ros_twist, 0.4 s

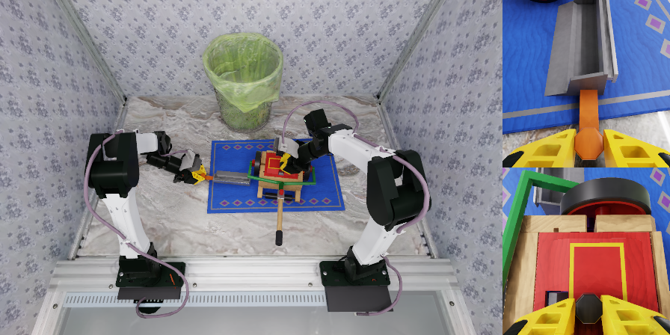R 339 -110 95, 9 61 -79, 99 -13 0, 17. L 333 182 27, -10 -82 -57, -99 12 -1, 17. Camera -112 -2 853, 50 0 -87, 0 -100 -1

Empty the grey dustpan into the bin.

right_twist: {linear: {x: 0.000, y: 0.000, z: 0.000}, angular: {x: 0.00, y: 0.00, z: 0.00}}
right_gripper: {position: 0.000}
left_twist: {linear: {x: -0.001, y: -0.004, z: -0.002}, angular: {x: 0.01, y: 0.00, z: 0.00}}
left_gripper: {position: 0.000}
